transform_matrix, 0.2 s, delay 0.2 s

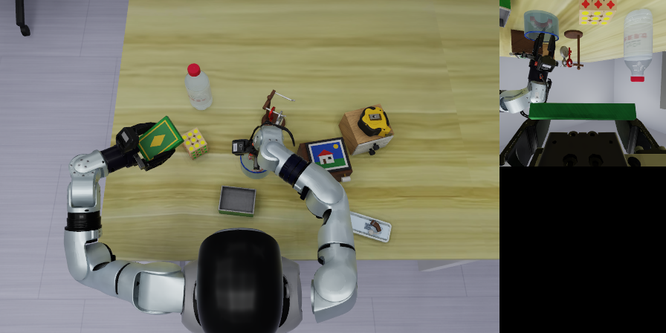R 354 -8 36, 20 18 -96, -98 -4 -21, 19. L 318 201 187, 56 -78 -27, 81 59 0, 71. Camera -32 7 975, 35 0 -94, 4 -100 2
right matrix: 0.074 -0.978 0.197 0.354 -0.983 -0.038 0.180 -0.008 -0.169 -0.207 -0.964 0.036; gripper: 0.019
left matrix: -0.157 0.811 0.564 0.318 0.222 0.585 -0.780 0.201 -0.962 0.003 -0.272 0.187; gripper: 0.071

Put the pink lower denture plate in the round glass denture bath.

right matrix: 0.072 -0.978 0.194 0.354 -0.982 -0.036 0.184 -0.009 -0.173 -0.204 -0.964 0.078; gripper: 0.022
left matrix: -0.145 0.888 0.436 0.308 0.313 0.459 -0.831 0.169 -0.939 0.016 -0.344 0.164; gripper: 0.055
